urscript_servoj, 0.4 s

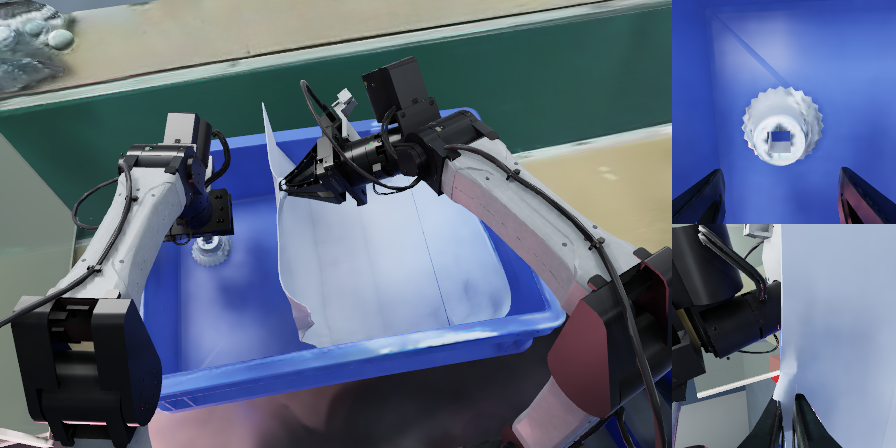R joints 16 99 89 -36 -52 48, 382 -5 263, 19 87 -45, -5 -44 -89, 9. L joints -15 121 104 -61 -6 -10, 448 144 98, 25 4 -97, -8 -99 -6, 61. Camera 4 26 788, 50 -12 -86, -24 -97 0
servoj([0.2827, 1.7224, 1.5483, -0.6361, -0.9040, 0.8308]) # right
rq_move(232) # right
servoj([-0.2675, 2.1041, 1.8229, -1.0618, -0.1060, -0.1721]) # left
rq_move(96) # left

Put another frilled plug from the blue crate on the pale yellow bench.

rq_move(255) # right
servoj([-0.2731, 2.1079, 1.8033, -1.0514, -0.1316, -0.1809]) # left
rq_move(95) # left
